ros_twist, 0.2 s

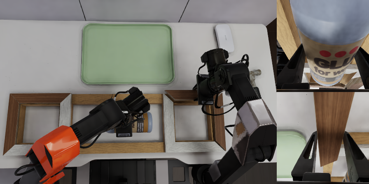R 309 -258 83, -1 14 -99, -100 2 1, 37. L 209 -9 80, -2 -20 -98, 100 2 -2, 68. Camera 146 1 873, 21 -6 -98, -2 -100 6

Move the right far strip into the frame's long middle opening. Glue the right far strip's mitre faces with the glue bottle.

right_twist: {linear: {x: 0.000, y: 0.000, z: 0.002}, angular: {x: 0.00, y: 0.00, z: 0.00}}
right_gripper: {position: 0.014}
left_twist: {linear: {x: 0.001, y: 0.000, z: 0.032}, angular: {x: 0.02, y: 0.00, z: -0.01}}
left_gripper: {position: 0.047}
